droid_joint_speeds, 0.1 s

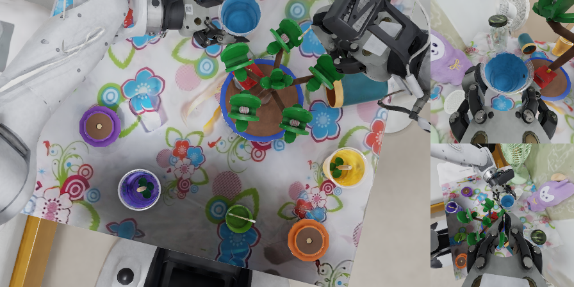R joints -4 -44 12 -96 -10 -23 40, 493 -28 326, 27 77 -59, 95 -31 3, 2. L joints 33 -70 -29 -35 73 -51 30, 556 72 135, 30 -91 -30, -95 -30 -4, 74. Camera 281 65 849, 6 0 -100, 24 -97 2

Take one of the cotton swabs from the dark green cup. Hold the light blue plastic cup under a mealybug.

[-0.02, 0.01, 0.01, 0.00, -0.01, 0.00, -0.02, 1.00, -0.15, 0.08, 0.58, -0.16, -0.71, 0.09, -0.20, 0.44]
